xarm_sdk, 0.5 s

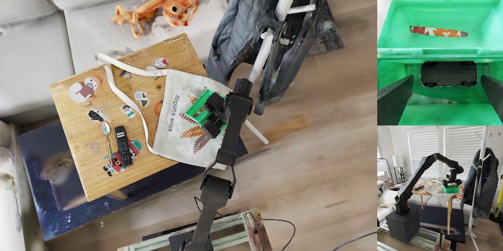R 433 -213 47, 28 19 -94, 54 -84 0, 79. Camera 113 -19 1105, 29 -7 -96, -26 -96 0
arm.set_servo_cartesian([433.5, -213.5, 47.5, -179.7, -19.6, 32.9])
arm.set_gripper_position(785)

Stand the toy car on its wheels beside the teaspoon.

arm.set_servo_cartesian([436.4, -211.8, 37.7, -179.7, -19.6, 32.5])
